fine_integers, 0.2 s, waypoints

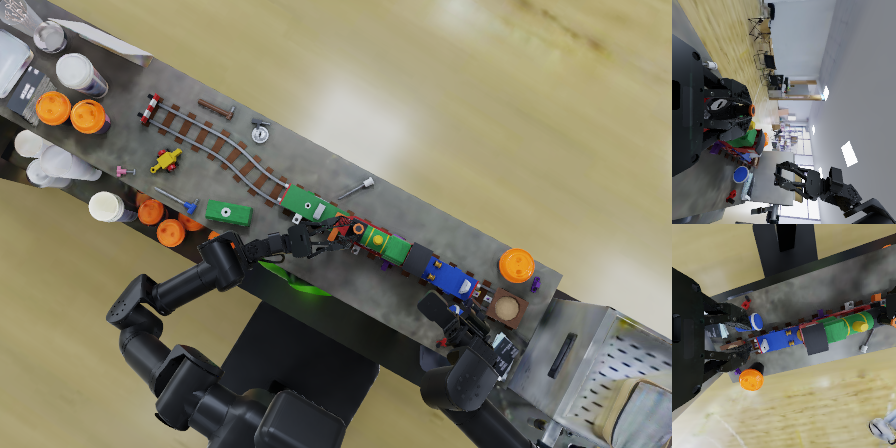R 450 -207 188, 26 -1 -96, 94 -20 26, 28. L 486 104 153, 69 -73 2, -73 -69 1, 21. Camera 389 102 1438, 6 4 -100, 52 -85 0
44968,-20739,18782,22892,18663,3027,2839,48551,10424,15281,17259,-7324,17505,2100

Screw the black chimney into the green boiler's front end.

44980,-20741,18787,22889,18667,3030,3006,49021,10979,14853,16374,-8414,16416,1828
